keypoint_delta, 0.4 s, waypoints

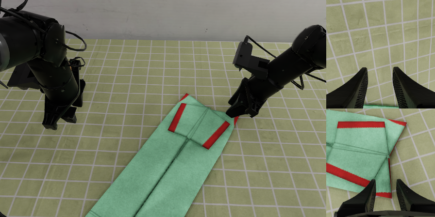R 173 474 461, -49 86 14, 32 3 95, 32. L -186 413 389, -3 97 26, 17 -25 95, 32. Camera 514, 0 72 69, 100 -1 0

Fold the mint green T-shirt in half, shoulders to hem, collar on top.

R500515498499501499504501507 L500500500501499504499501496
